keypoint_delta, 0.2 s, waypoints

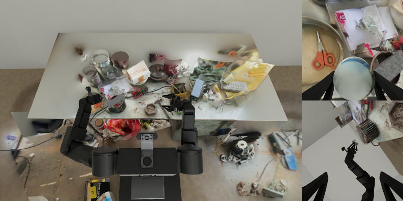R 89 1069 556, -92 23 32, 1 82 -57, 80. L -422 1137 613, 20 81 55, 93 -33 14, 58. Camera 1293, 0 88 47, 100 0 0

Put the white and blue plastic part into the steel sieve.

R511496497500499504503507500 L455521518420534484495496487
